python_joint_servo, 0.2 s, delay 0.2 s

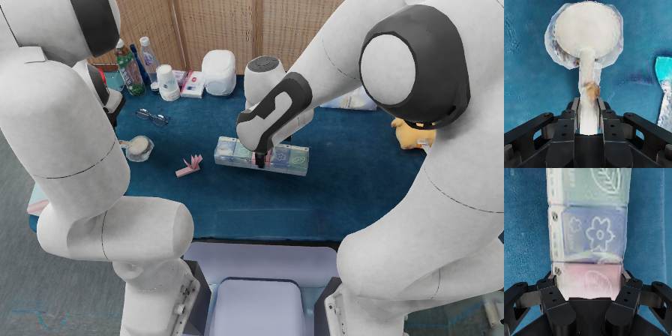R joints 9 12 27 -142 -12 152 94, 380 35 86, 1 -1 -100, -100 5 -1, 64. L joints 4 8 29 -145 -8 151 88, 378 506 94, -1 -1 -100, -100 6 1, 19. Camera -200 -14 854, 57 8 -82, 12 -99 -1
right.servo_j([0.154, 0.201, 0.464, -2.480, -0.213, 2.646, 1.634])
right.gripper.move(0.064)
left.servo_j([0.064, 0.133, 0.505, -2.536, -0.142, 2.640, 1.541])
left.gripper.move(0.019)

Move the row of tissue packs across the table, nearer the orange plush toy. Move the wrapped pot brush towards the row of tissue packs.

right.servo_j([0.136, 0.288, 0.429, -2.433, -0.267, 2.681, 1.593])
right.gripper.move(0.024)
left.servo_j([-0.048, 0.085, 0.447, -2.576, -0.079, 2.651, 1.258])
left.gripper.move(0.000)
